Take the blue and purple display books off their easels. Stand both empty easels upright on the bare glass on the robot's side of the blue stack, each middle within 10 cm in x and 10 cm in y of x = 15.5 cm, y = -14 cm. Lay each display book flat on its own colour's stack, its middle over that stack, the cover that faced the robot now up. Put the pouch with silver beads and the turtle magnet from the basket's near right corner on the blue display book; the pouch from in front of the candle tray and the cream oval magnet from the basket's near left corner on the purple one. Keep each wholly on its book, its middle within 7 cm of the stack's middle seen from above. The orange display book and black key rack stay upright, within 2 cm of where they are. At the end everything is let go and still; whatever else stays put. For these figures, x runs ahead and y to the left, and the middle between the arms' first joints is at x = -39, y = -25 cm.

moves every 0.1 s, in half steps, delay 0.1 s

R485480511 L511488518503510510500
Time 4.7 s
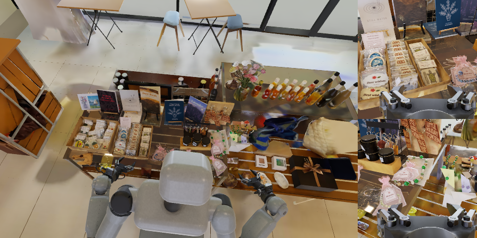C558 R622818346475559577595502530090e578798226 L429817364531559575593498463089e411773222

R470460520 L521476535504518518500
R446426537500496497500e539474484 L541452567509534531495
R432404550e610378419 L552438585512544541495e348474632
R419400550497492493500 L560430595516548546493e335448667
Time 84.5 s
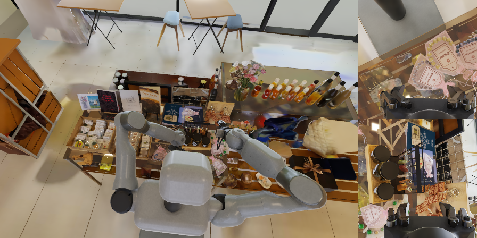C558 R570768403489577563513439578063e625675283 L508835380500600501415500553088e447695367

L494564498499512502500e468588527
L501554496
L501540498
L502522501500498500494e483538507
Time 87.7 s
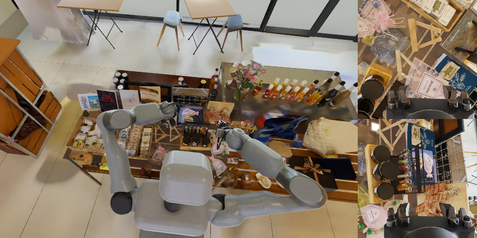C558 R570768403489577563513439578063e625675283 L496797431506596529453477586068e435679356

L484506631517522500500e534532527
L482526620515518503500
L485544613512512501500
L491570595507506500500
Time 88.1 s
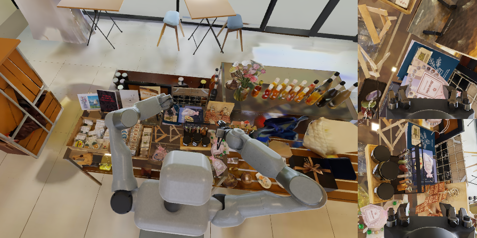C558 R570768403489577563513439578063e625675283 L495801455512592537467468589068e441688362

L492586586
L497598572
L498600568e533628533
L495574551e518604523
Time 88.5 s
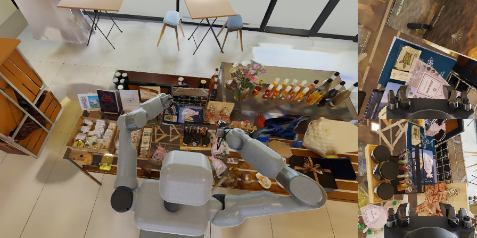C558 R570768403489577563513439578063e625675283 L495819471512591539469466589068e448706370

L499546536
L502514521
L502500511
L500498503
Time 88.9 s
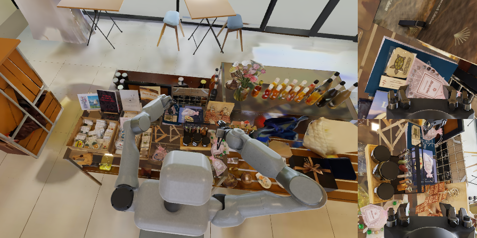C558 R570768403489577563513439578063e625675283 L494827476512591539468466589068e451719373

hold
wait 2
L501516508
L503534517
L501546518
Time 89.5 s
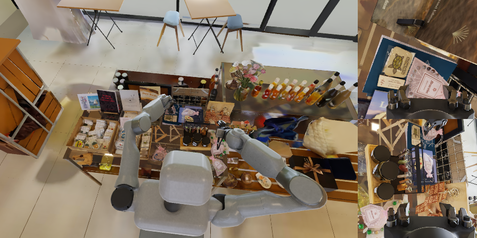C558 R570768403489577563513439578063e625675283 L495829477512591539468466589068e452722373

L498546523
L496534519
L495524511
L495512504500500500514
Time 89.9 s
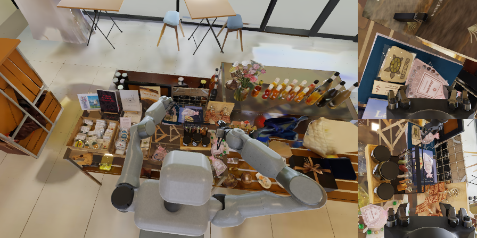C558 R570768403489577563513439578063e625675283 L496837480513591539468466589068e457733373

L496508499499500502514e493518500
L496506499499500502511e493512500
hold
L493500503
